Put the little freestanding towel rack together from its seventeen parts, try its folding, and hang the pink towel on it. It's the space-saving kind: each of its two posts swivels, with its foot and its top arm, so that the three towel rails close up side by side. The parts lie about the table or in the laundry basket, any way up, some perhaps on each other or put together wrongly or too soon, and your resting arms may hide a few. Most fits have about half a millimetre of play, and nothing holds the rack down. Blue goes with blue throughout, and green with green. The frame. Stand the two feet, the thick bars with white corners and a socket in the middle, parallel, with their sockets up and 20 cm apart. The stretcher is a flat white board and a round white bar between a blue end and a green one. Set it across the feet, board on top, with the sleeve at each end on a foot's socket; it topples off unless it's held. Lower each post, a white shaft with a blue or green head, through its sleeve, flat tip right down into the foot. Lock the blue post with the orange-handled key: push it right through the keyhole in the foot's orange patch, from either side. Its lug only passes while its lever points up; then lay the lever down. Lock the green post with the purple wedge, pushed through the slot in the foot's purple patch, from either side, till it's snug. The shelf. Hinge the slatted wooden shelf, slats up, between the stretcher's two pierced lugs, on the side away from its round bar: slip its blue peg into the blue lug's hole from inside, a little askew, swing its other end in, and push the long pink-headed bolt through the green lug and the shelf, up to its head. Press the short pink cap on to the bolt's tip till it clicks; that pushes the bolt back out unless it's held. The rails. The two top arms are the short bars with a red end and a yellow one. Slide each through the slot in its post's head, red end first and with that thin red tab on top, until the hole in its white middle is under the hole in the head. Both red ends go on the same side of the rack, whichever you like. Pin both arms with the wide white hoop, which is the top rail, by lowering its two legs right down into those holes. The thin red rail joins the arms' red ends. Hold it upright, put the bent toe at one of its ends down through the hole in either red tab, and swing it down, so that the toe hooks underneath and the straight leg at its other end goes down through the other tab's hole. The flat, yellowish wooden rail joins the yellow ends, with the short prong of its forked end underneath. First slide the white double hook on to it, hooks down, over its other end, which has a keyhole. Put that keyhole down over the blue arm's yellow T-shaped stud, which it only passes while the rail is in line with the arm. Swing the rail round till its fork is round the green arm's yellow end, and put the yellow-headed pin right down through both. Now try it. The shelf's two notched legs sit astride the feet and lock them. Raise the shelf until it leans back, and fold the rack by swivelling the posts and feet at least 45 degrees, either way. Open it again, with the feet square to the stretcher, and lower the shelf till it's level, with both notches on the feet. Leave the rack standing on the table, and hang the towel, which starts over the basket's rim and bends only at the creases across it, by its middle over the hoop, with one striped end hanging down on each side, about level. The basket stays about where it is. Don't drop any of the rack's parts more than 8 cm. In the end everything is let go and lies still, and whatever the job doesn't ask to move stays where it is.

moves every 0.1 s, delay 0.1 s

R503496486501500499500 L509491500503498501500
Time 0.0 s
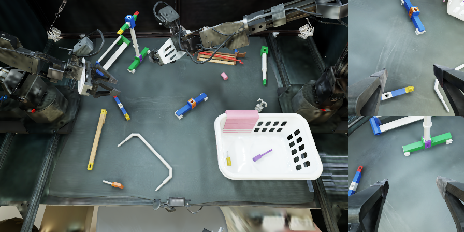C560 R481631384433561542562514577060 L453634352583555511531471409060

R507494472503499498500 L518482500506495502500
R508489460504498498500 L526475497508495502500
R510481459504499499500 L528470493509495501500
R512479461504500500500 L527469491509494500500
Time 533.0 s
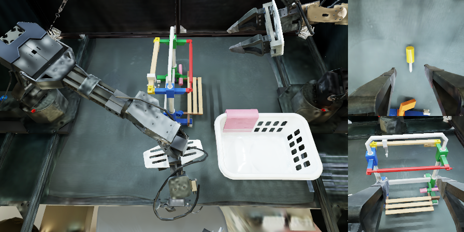C560 R533595359406533508508499600059 L498656296503600499402503479036

L497526502
L497523502
L497519502501500503500
L497518502501500503500
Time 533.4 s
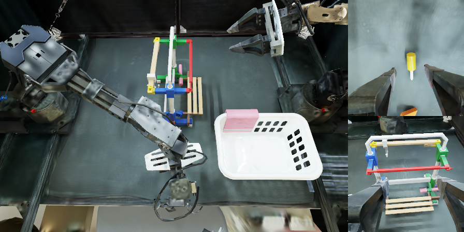C560 R533595359406533508508499600059 L498661295503600499402503479036

L497519502
L497520502
L497520502
L497518502
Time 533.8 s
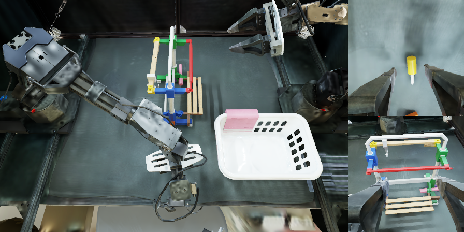C560 R533595359406533508508499600059 L498664295502600499402502479036

L496515502
L496513502
L496513502
L496512502
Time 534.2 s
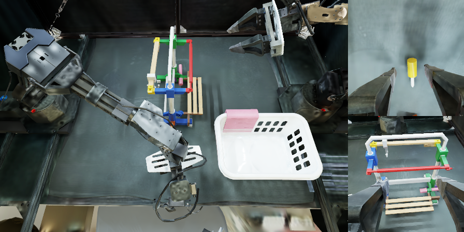C560 R533595359406533508508499600059 L498665295502600499402502479036

L496512502
L497509501
L499505501
L499503501
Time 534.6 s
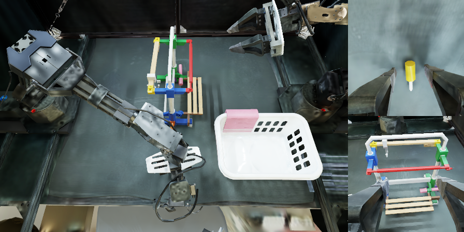C560 R533595359406533508508499600059 L497667296501600500402501479036

hold
hold
hold
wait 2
L500499500500500500465
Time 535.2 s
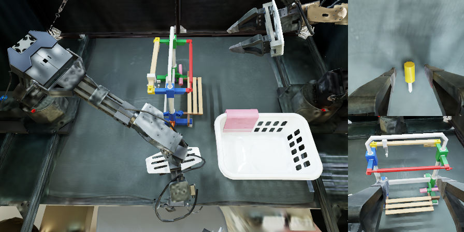C560 R533595359406533508508499600059 L497668296500600500402500479036

L501499500500500500465
L500499500500500500479
L500499500500500500489
L501499500500500499489
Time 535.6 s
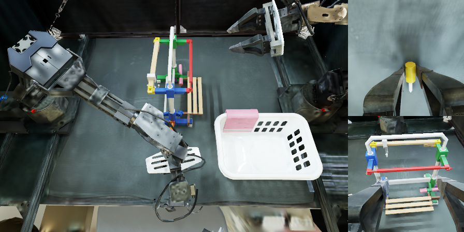C560 R533595359406533508508499600059 L497668296500600500402500479012

L501499500500500499489
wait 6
L500487500
L500474499
L501461500
L504450499498499499490
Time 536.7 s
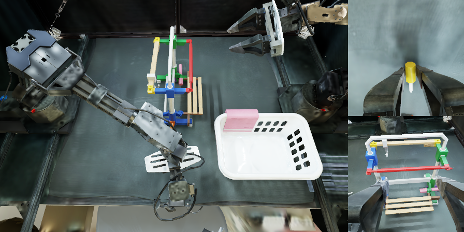C560 R533595359406533508508499600059 L496665296499600501402499479012

L504453499
L502455505495496499490
L501455513492494500490
L501452519490492500490
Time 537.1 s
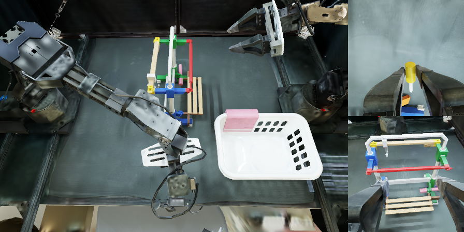C560 R533595359406533508508499600059 L495653297498600499403498477012

L501465515493495501490
L497467514493495501490
L494464514491495501490
L493456517489494501490
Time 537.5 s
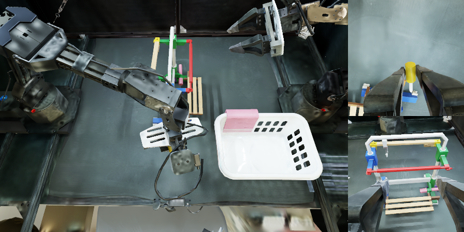C560 R533595359406533508508499600059 L494641303497599490405494470012

L495468515492495501490
L494469515492496501490
L490467514490496501490
L488461516489496501490
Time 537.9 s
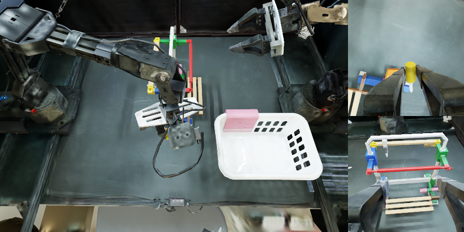C560 R533595359406533508508499600059 L492631308496598480407489465012

L492471514492496501490
L491472515491497500490
L489469515489497500490
L488463520487496500490
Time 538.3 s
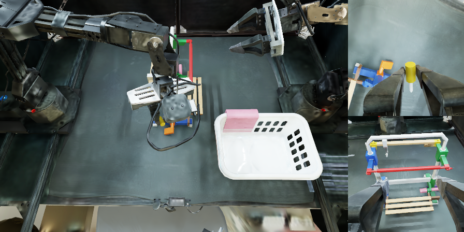C560 R533595359406533508508499600059 L489620313497595470409485462012

L491473517490497500490
L491474517489497499490
L489472517487498499490
L488468522485497498490
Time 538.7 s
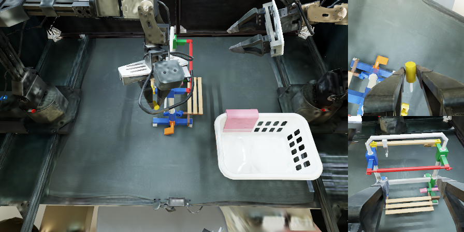C560 R533595359406533508508499600059 L485611320499591458410481461012

L490468527483497497490
L491469528482497495490
L493474522485498495490
L494475524485497494490
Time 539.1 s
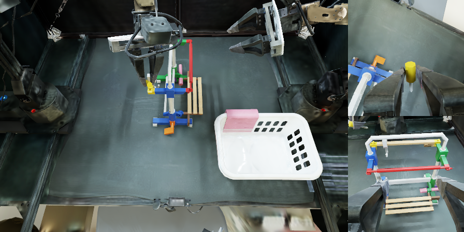C560 R533595359406533508508499600059 L482601329505581442411478461012

L495475526483497492490
L496480522486497493490
L498481526485496492490
L499480528484497489490
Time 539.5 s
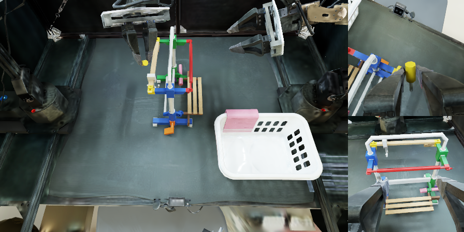C560 R533595359406533508508499600059 L480594339515570430411479460012

L500485521488498492490
L501487525487497491490
L501487526485497488490
L503489535483495485490
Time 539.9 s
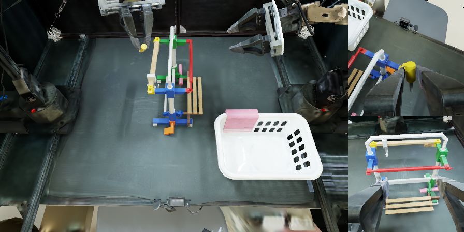C560 R533595359406533508508499600059 L480589347524557422410484460012

L505492540482493485490
L507499540482492485490
L509506540482492486490
L507505526487495491490
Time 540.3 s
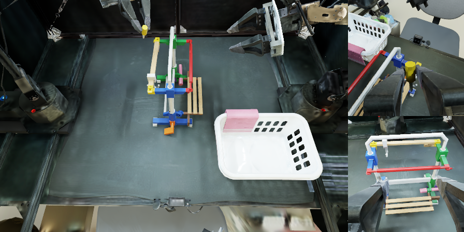C560 R533595359406533508508499600059 L480587361541536416411494455012

R488494506500501497500 L507507522489495493490
R475489512499502494500 L508510522490495492490
R466483516499502493500 L508513527489494491490
R476485512500501496500 L506509523491495494490
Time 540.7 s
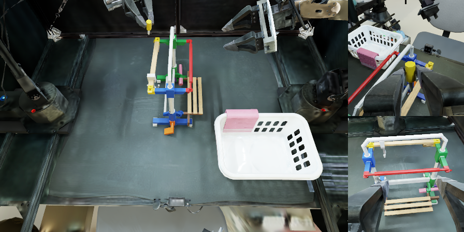C560 R528594361408538508509500600059 L482589369549522416414498449012

R476487515499502496500 L505511523491494494490
R471486519499503495500 L505513525491493492490
R466486523498504493500 L506516531490491491490
R477487517499503496500 L504511523492493494490
